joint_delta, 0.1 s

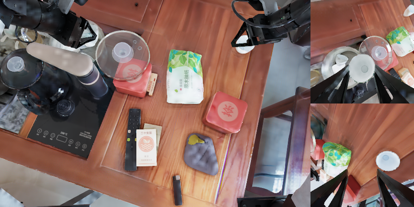R joints -1 133 123 -76 -27 -16, 468 -240 104, 7 45 -89, 30 -86 -41, 66. L joints -7 118 112 -61 21 26, 472 189 167, 31 -40 -86, -63 -77 12, 54. Camera 163 30 626, 25 -3 -97, -4 -100 2

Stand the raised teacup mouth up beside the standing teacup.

R546469538452458557500 L448403336699559593496
